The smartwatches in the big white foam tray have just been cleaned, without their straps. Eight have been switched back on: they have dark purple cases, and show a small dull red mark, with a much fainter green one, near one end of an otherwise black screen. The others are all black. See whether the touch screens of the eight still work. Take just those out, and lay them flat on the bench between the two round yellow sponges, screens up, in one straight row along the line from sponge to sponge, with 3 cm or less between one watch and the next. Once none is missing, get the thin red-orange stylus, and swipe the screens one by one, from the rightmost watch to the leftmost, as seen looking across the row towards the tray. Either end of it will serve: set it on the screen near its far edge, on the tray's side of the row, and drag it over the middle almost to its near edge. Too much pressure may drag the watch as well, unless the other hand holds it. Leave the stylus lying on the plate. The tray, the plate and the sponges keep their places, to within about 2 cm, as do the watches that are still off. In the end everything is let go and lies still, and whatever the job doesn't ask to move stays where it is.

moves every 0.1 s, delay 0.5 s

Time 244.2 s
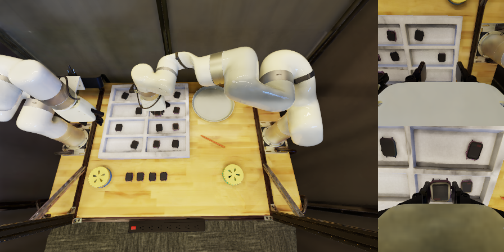C568 R463684341500600501400500495038 L405656315500600499400500500054

hold
hold
R500504490
R500516463
R504531428500501499490
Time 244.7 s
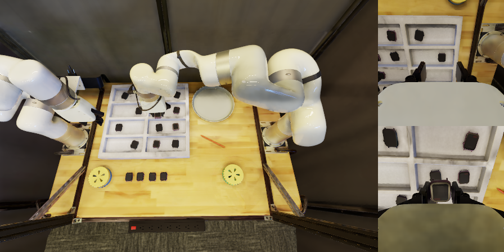C568 R463682340499600501400500495038 L405656315500600499400500500054

R514543403
R527550393500500499490
R539550395
R546545408500500498490
R543536430
R530523460
R513509486
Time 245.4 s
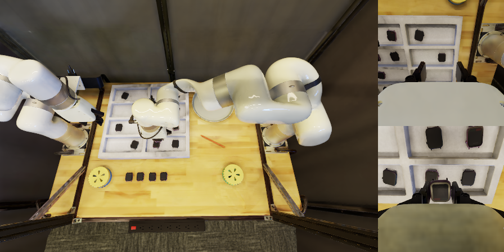C568 R467698301498600501400498499038 L405656315500600499400500500054

R503502498
hold
hold
hold
R500504500
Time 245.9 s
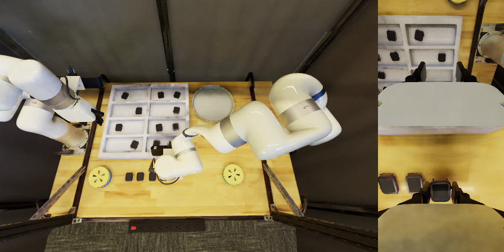C568 R483712270500600501400500499038 L405656315500600499400500500054

R500509500
R501512501
R501512501
R501511500
R501511500
R501509501
R501507501
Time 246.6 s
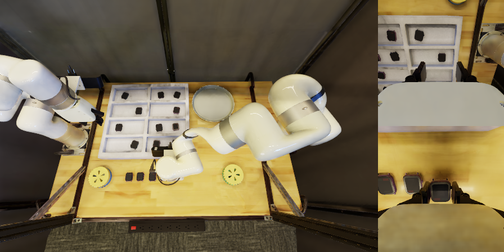C568 R483715270499600501400499499038 L405656315500600499400500500054

R500504500500500500514
R500502500500500500507
hold
hold
hold
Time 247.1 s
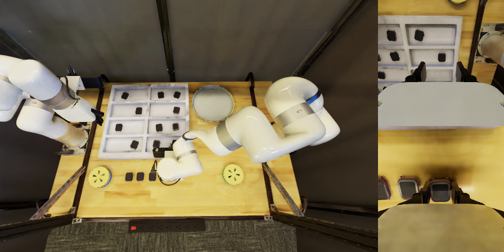C568 R483719270499600501400499499038 L405656315500600499400500500054

hold
R500490500
R500480500
R492465509500500501509
R486457518500500501509
